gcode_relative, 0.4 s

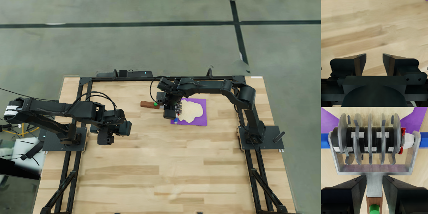R 170 -19 61, 2 34 -94, -100 6 0, 24. L 2 208 151, 0 -26 -97, -16 -95 26, 33. Camera -291 4 1042, 43 1 -91, -1 -100 -1

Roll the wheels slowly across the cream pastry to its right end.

T1 G91 G1 X-0.2 Y0.6 Z-5.1 A-0.7 B0.0 C0.0 S0.0
T2 G91 G1 X0.0 Y0.0 Z0.0 A0.0 B0.0 C0.0 S32.8
